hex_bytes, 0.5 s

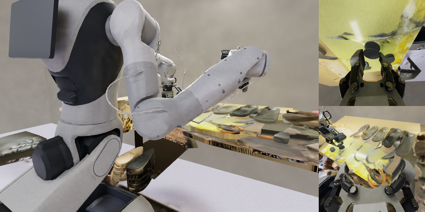R 292 42 718, 17 30 94, 98 5 -19, 126. L 51 196 1011, 2 100 -1, -68 1 -73, 41. Camera 235, 0 17 99, 100 1 0

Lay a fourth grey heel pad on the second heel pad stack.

80080080080080080000081480488B7D47FB890C81
